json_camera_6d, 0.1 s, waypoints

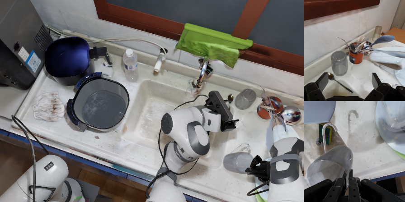R 383 274 997, -39 23 89, 56 83 3, 6. L 328 42 1046, 80 -9 59, 37 85 -38, 88. Camera 1193, 0 -37 -93
{"right": {"position": [0.383, 0.274, 0.997], "rotation": [0.729, -0.510, 0.455, 0.559, 0.829, 0.034], "gripper": 0.006}, "left": {"position": [0.328, 0.042, 1.046], "rotation": [0.461, -0.524, -0.716, 0.374, 0.847, -0.379], "gripper": 0.088}}

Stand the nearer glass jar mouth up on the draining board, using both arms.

{"right": {"position": [0.392, 0.302, 1.004], "rotation": [0.802, -0.422, 0.423, 0.545, 0.806, -0.231], "gripper": 0.000}, "left": {"position": [0.348, 0.011, 1.094], "rotation": [0.441, -0.558, -0.702, 0.425, 0.820, -0.384], "gripper": 0.088}}
